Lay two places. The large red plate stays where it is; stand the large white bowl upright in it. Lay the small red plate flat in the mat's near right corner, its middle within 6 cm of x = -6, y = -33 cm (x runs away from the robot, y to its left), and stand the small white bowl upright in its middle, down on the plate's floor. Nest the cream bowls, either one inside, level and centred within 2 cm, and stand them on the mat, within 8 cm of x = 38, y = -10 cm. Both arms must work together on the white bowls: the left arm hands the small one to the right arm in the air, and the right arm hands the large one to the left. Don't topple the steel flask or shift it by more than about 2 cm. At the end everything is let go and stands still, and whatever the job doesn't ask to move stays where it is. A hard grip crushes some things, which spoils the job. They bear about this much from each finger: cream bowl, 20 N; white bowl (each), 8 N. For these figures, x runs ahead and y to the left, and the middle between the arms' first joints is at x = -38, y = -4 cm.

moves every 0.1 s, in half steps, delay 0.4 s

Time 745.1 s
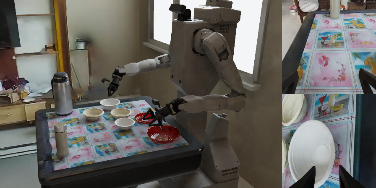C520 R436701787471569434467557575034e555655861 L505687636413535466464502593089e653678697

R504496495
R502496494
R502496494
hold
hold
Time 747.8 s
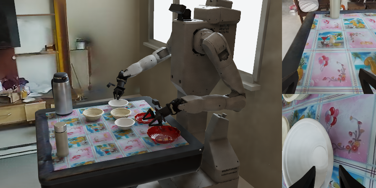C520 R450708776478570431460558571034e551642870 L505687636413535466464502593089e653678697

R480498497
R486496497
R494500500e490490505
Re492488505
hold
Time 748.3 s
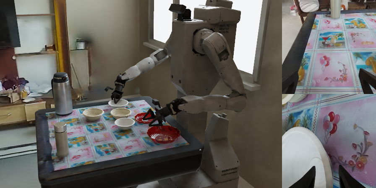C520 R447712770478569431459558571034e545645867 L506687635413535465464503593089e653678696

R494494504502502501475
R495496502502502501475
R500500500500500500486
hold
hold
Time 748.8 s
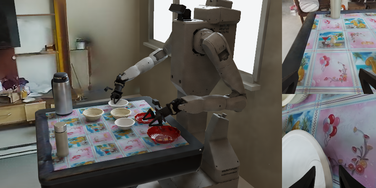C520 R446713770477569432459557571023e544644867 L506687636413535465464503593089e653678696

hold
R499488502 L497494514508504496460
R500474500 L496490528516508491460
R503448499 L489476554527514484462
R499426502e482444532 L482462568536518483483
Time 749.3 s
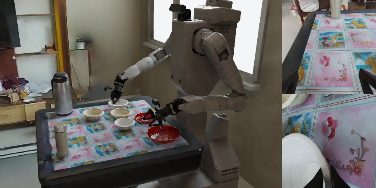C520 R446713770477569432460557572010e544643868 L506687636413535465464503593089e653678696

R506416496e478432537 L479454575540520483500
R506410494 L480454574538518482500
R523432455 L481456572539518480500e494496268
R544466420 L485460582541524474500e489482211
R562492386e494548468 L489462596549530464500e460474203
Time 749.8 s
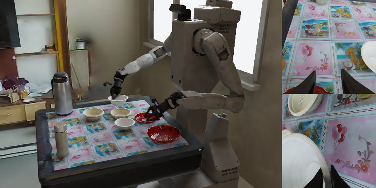C520 R446699770477569431460557571010e542639870 L504684649417555488475483595037e649680692

R565494372e490562456 L487454619560538458500e429468207
R553482370 L488458634564542453500e406466230
R543472369494500504500 L490462639565544449500e388468262
R552482366493500502500 L488482623553540453500e393464289
R559488366494500500500 L483500607543534458500e401462314
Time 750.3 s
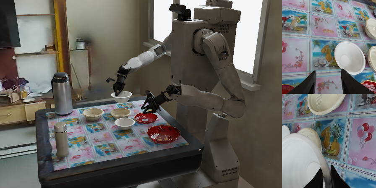C520 R457693752478572434460556573010e540640868 L499677660419558505480463591037e644681673

R555486371 L491506579529528466500e420456333
R553486377e488566415 L495508543516518474500e442452354
R532482410e486542438 L500504513506510483500e464452381
R517482440 L498502495501504492500e480456408
R497490478 L497500486
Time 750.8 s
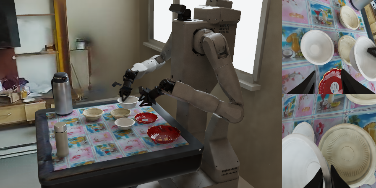C520 R470691722477571433460556573010e539657852 L496674678431564534488443581037e634678648

R499498491 L496498488
hold
hold
hold
L488508504497500501500
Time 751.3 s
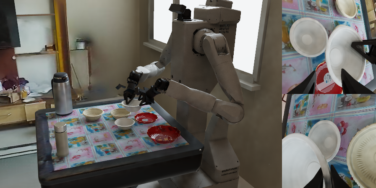C520 R475689708476569431460557571010e537665841 L496674679438568539487442580037e628672630

L478516507496500501500
L467524514e463486468
L461526514497500501500e456480457
L461528503493500502500
L458526493493496502500
L466524513e464492483
L475524523e467486473
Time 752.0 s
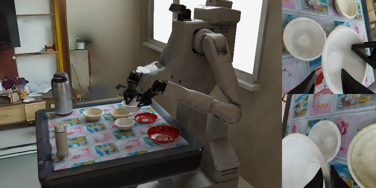C520 R475689708476569431460557571010e537666841 L492680686439568541488441580037e623672629

L480512501
L479502482
L489500494
L497500497e494492487
L499498497e497490486
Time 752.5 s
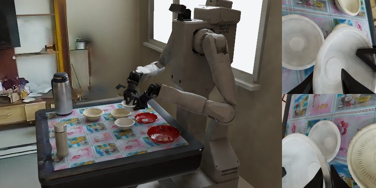C520 R475689709476569432460557572010e537666841 L485687688439569539487443582037e616670624

L498496495
L498498495
L497496497
hold
hold
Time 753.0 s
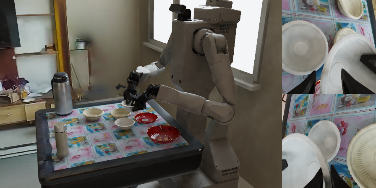C520 R475689709476569432460557572010e537666841 L484687687439569538487444582037e615669623

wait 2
L502500494
L502502488
L502502488
L502504494e501490485
L502504501500500500472e500492489
L501502498500500500472
L501500498500500500483
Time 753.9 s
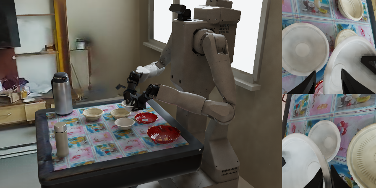C520 R475689709476569432460557572010e537666841 L484686685438569537487445582037e615668622

hold
hold
hold
R500500500500500500527
R500500500500500500527
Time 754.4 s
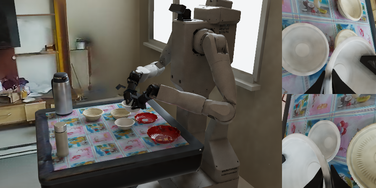C520 R475689709476569432460557572010e537666841 L484686686438569538488443582010e615667620

R500500500500500500518e494494504
hold
hold
hold
hold
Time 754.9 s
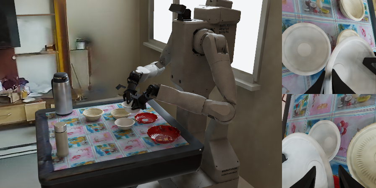C520 R475689708476569432460557572035e537665841 L484687685438569537487444582009e615667620

R503488514
R508474526
R515454548
R523446561 Le495488485
R525462556 L508482490500502500500e498476470
R519480543 L515462476500504500500
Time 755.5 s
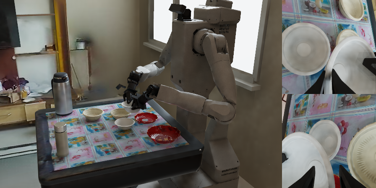C520 R475686710476568431459557571035e537663844 L484687685438569537487444582009e615666619

R539526539508500503491e519462547 L542478436500510500500
R563560544511498504491e538464554 L568498412500518500500
R588590557515498505494 L595528390498520495500e594370398
R591600560516500504500 L609538375496522492500e598342393
R566570541510500501500 L584526407498518495500e570370417
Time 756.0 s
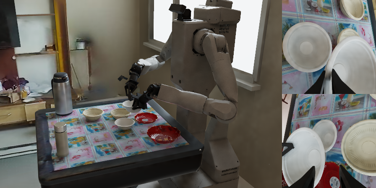C520 R479677721474568432459556572033e540654857 L486682681438568540490443581009e618660613

R566570536511498500500 L594526391498520493500e573346414
R559574536511500506500 L604526371498524495500e572320413
R541568517508500503500 L615530357498526493500e566298416
R527562497504500495500 L630534345500528494500e559278419
R494524487e516530480 L634534340500530494500e545274429
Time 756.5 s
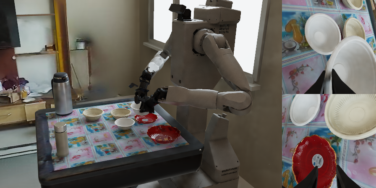C520 R496696732472574439456546577027e550648866 L500685666444568548499442581009e630641599

R487500489e508518488 L617528364498526493500e531306443
R501498496 L625530354498530493500e518302449
R506502500 L605542380498524493500e510360465
R504502499 L581552404498518495500e509418482
R504502501 L555546435496510494500e505460493
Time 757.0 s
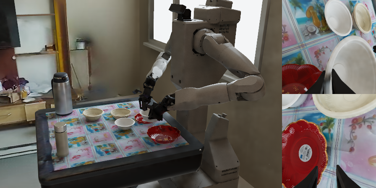C520 R499706733469575441456544579027e554649866 L514689648451568554508441581009e639618589

L525528479
L502502511
L500498511
hold
hold
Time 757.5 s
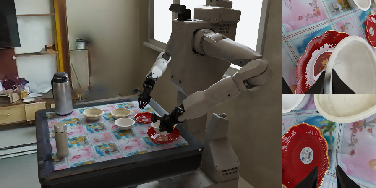C520 R500706733470575441456543579027e555650865 L528698629459572556514444582009e641601584

hold
L499510504502500501500
L500518506504500501500
R497512490 L500534513507500505500
R492522482 L499546510506500506500
R486534474 L500550511507498505500
R478532467 L500542513506498502500
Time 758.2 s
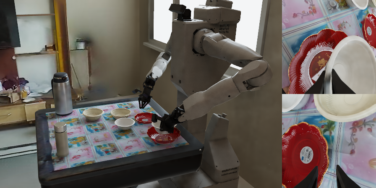C520 R500707733470575441456543579027e555651865 L527698633458569559515441579009e642604585

R479530469 L498530506
R482526474 L496524501
R487516483 L496514499
R490508488 L496508499
R492502493
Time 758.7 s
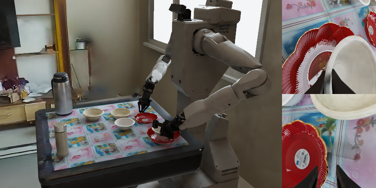C520 R499714728471576442456543579027e555656860 L528708635456565562516438577009e643614588

R495500496
R496500499
R496500499
R496500499500500500473 L500500500500500500512
R496500499500500500473 L500500500500500500512
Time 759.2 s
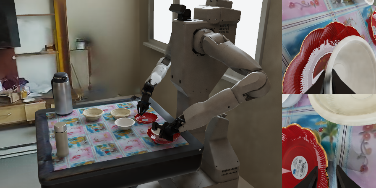C520 R497717726470576442456543579027e555659857 L527710635456565561517439577009e643617589

R498500499500500500485 L500500500500500500508
R499504504503500499494
R499504504503500499494
R499504504500500500494
R499490504 L508488488
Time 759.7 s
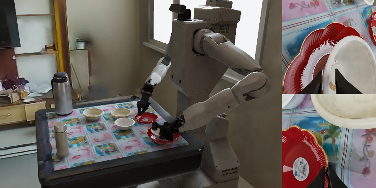C520 R497716725471575440455544578006e555659856 L527710634455565561517439577020e643617589

R499476502 L517474476
R500446500 L531464460
R499452496 L526470463
R501438492e501498503 L530470464
R501462496e504502499 L525476477
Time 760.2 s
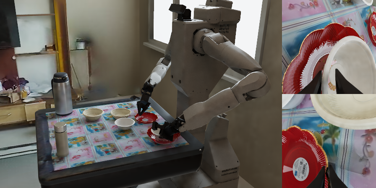C520 R497716726470576442456543579006e555659857 L528708633455564562517438577020e643613588

R497446509496496499494 L525476484
R492438527496492499494 L520476480
R475448559497488501494 L509450493501500498511
R474474561499488502494 L504462499499500497511
R475494570502488501494 L496450505498500499507
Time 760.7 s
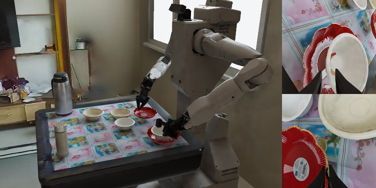C520 R496705727471576442456543578006e553655860 L532700624455565561517440578020e641596584

R482498562501490498494 L496466505
R481496565501488498494 L470480525498496499500
R477490558500490500494e486428540 L459494530498496499500
R472492566500488500494e484418539 L448496549504492501500
R481496559499490497494 L453494549504492501500
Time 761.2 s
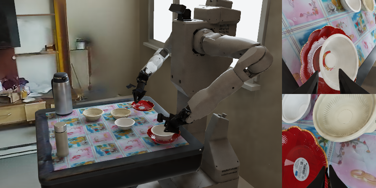C520 R490699741476575439448543574006e548640871 L533690624454565561515438577030e639586582

R483500566501488498494 L450498544502492501500
R478494560500490500494 L448494545504492501500
R485492535502494501494 L458494534504494501500
R486494538502494501494 L435494555504490501500e495628537
R488490538496490499494 L449498541500492500500
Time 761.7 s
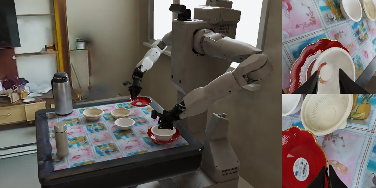C520 R484697756482575437442544569006e543621880 L522690632452567557510440579030e640598584

R481494559498488499494 L412492566501488503500e472646547
R469496563502490501494 L433488561505492504500
R475494557500488500494 L412492573504488501500e451624546
R478492549500490500494 L436492554504492501500
R480512550500490500494 L417490566503490503500e439594540
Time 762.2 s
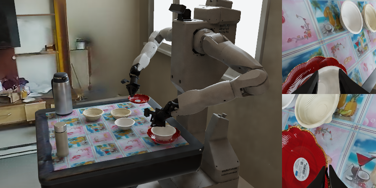C520 R479697768486576436437543565006e537604883 L510690639448567553505441580030e639619589

R481530548500490500494 L400496577502486501500
R489542526 L398506576501488503500e413598554
R501536503 L430506558503492503500e437560535
R509534486492500497494 L440518549504494501500e442550530
R507526488494500498494 L465510521
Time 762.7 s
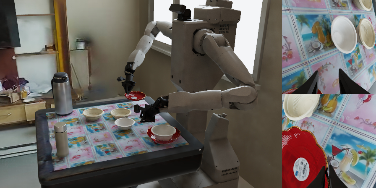C520 R471698782491577436431541559006e532591883 L495690653444568548498441581030e630640598

R499522491 L473530505
R500516489 L480550510
R500504489 L486548510
R500496489 L493540512e488506504
R503492491e506510500 L496516505e493496495
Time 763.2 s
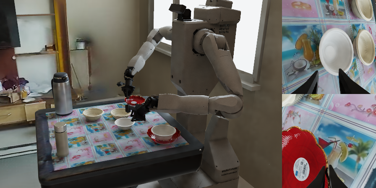C520 R472709784491577437432542560006e538604884 L483694663442566547495439579030e618653605

R501492490 L495498496
R503494491 L495494490
R512500491 L499496496
R503494492
R498492495
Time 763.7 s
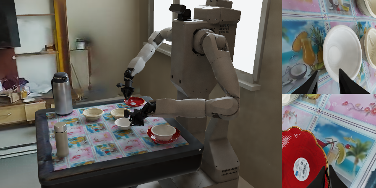C520 R469709784490577437431541560006e540608883 L481703666443566548494438579030e615655607

R499496497
hold
hold
hold
hold
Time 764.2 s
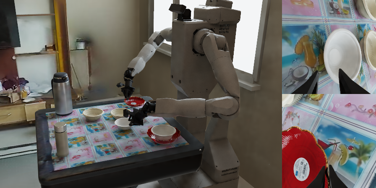C520 R471709783492576436431542559006e541610883 L480702665442566547494439579030e615655607

hold
R503512497494500498494
R506524496491500497494
R503532497494502498494
R499528497
R495514496
R492508497
R495504502
R495502502
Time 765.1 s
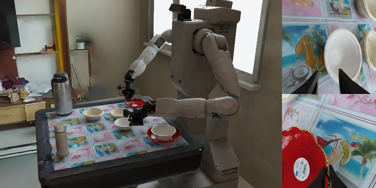C520 R474715782493574433432546557006e543615882 L480702664442566547494439579030e615655607

hold
hold
R500502500500500500517
R500502500500500500517
R500500500500500500515
